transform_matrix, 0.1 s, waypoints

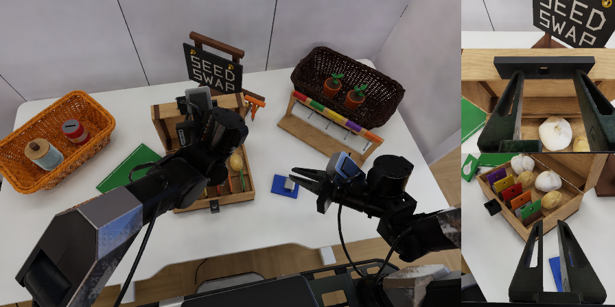R 262 -179 183, 62 72 -31, 76 -65 0, 16. L 424 2 239, 93 -1 -37, 0 -100 1, 47. Camera 45 7 757, 46 -9 -89, -18 -98 0
right matrix: 0.200 0.761 0.617 0.262 0.231 -0.649 0.725 -0.179 0.952 -0.002 -0.306 0.183; gripper: 0.016
left matrix: 0.365 -0.002 0.931 0.424 0.008 -1.000 -0.005 0.002 0.931 0.010 -0.365 0.239; gripper: 0.047

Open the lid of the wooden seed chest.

right matrix: 0.203 0.760 0.618 0.262 0.228 -0.650 0.725 -0.179 0.952 -0.007 -0.305 0.183; gripper: 0.015
left matrix: 0.368 0.004 0.930 0.440 0.001 -1.000 0.004 0.005 0.930 -0.001 -0.368 0.240; gripper: 0.046
